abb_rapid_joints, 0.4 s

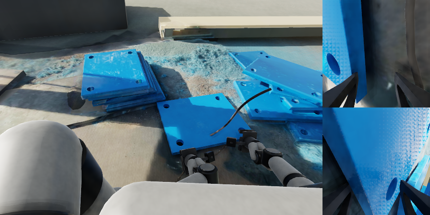R joints -3 27 -5 -58 -66 -13 -2, 551 -362 33, 79 2 -61, 61 1 79, 60. L joints 9 -6 -55 -72 -64 66 -14, 422 -60 25, 58 15 -80, -78 -20 -59, 48. Torso joints 15. Base. Camera 61 60 739, 69 0 -72, 3 -100 3
T_ROB_R: MoveAbsJ [-3.4,27.4,-4.9,-57.6,-65.7,-12.9,-1.7], vmax, fine, tool0;
T_ROB_R: g_MoveTo 59.9;
T_ROB_L: MoveAbsJ [9.5,-5.8,-55.2,-72.5,-64.4,66.3,-14.4], vmax, fine, tool0;
T_ROB_L: g_MoveTo 47.9;
Set_torso [15.3];
Set_base [0.0,0.0,0.0];

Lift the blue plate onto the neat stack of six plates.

T_ROB_R: MoveAbsJ [-4.7,26.1,-4.5,-55.3,-66.9,-13.5,-1.2], vmax, fine, tool0;
T_ROB_R: g_MoveTo 60.1;
T_ROB_L: MoveAbsJ [8.9,-5.1,-56.0,-73.6,-64.9,67.4,-14.3], vmax, fine, tool0;
T_ROB_L: g_MoveTo 74.0;
Set_base [0.3,0.0,0.0];
